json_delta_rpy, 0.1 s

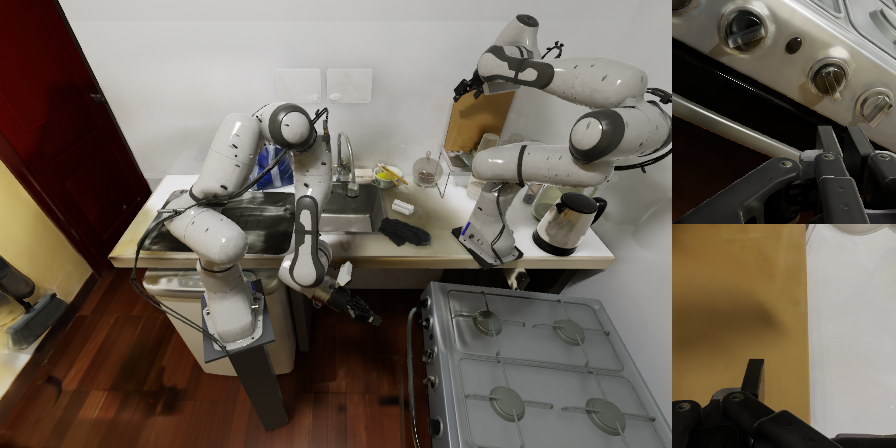R 353 -536 413, 50 -1 -86, 1 100 -1, 89. L -192 60 -5, -60 -70 -38, -76 36 54, 12. Camera -657 363 908, 69 -25 -68, -34 -94 0

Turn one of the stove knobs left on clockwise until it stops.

{"left": {"position": {"x": 0.1, "y": -11.0, "z": -4.9}, "rotation": {"roll": 4.8, "pitch": 7.4, "yaw": 3.9}, "grip": 0.18}}
